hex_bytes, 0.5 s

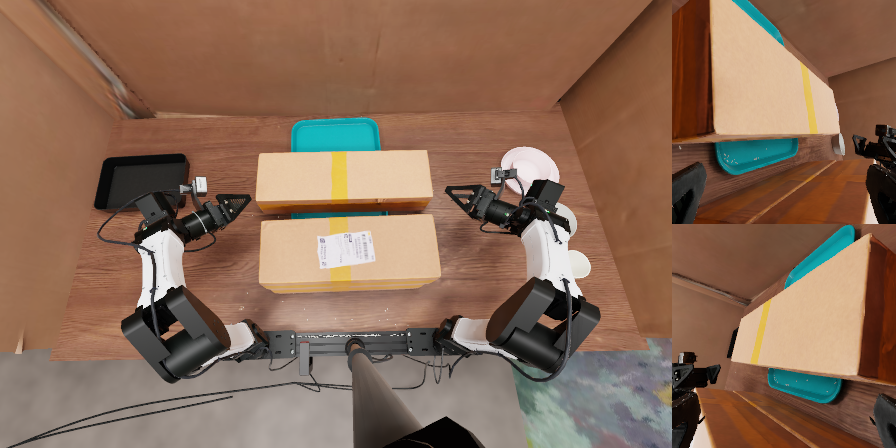R 293 693 323, -76 33 56, 50 84 19, 94. L -243 702 304, 72 34 60, 50 -86 -12, 94. Camera 900, 0 94 33, 100 1 0

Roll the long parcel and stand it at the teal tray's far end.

A1AA4E9B692D8226BE014A465AB9C36B780D95A000
